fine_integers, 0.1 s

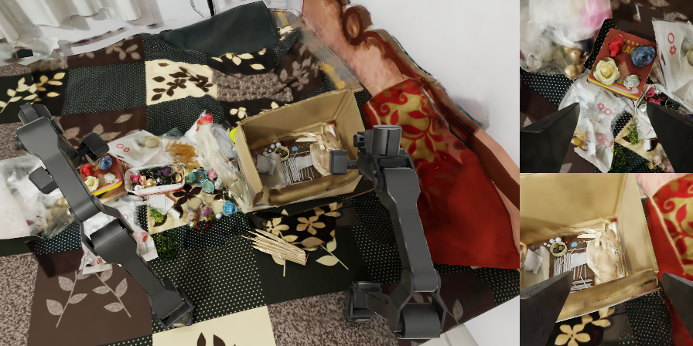R 352 -254 287, 74 -1 -67, 0 -100 1, 86. L 335 513 268, 24 23 -94, 73 -69 2, 66. Camera -129 18 975, 53 0 -85, -2 -100 -1
35215,-25428,28664,28583,52,12748,8600,33543,51299,26839,-27389,-11865,-4851,6574

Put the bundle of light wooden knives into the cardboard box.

33576,-21569,25553,29247,2476,11957,8600,33539,51297,26837,-27389,-11865,-4849,6527
